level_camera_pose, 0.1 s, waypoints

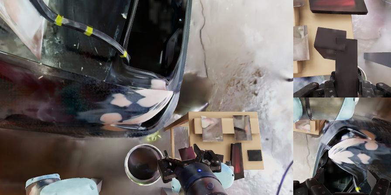R 130 605 -7, -9 88 47, -98 0 -18, 80. L 313 1001 -72, 13 99 3, -9 5 -99, 39. Camera 2003, 6 97 23, 100 -6 0
R533651248491588547402500482080 L578750232513599503491505401039

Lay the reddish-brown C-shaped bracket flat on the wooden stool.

L594758232515599506501506400000
